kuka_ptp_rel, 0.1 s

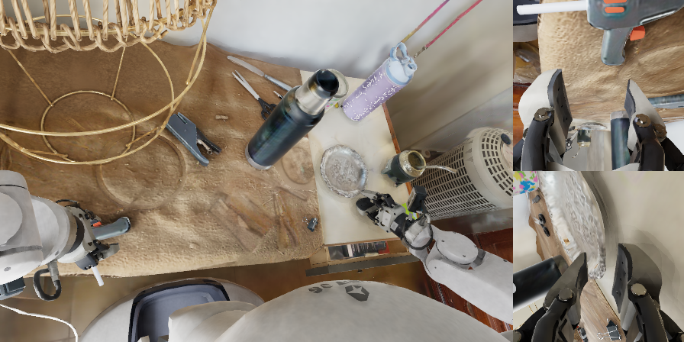R joints -15 16 -36 -113 65 -11 2, 333 -402 31, 77 26 -58, -55 -19 -82, 22. L joints 70 -8 -39 -131 -146 23 46, 261 232 85, 11 -34 -93, 95 31 0, 49. Camera 148 195 705, 33 -38 -86, -13 -92 36

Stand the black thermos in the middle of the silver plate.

R: PTP_REL {A1 -0.93, A2 4.24, A3 1.99, A4 -3.98, A5 -4.52, A6 0.30, A7 0.64}
R: GRIP(36.1)
L: GRIP(50.3)
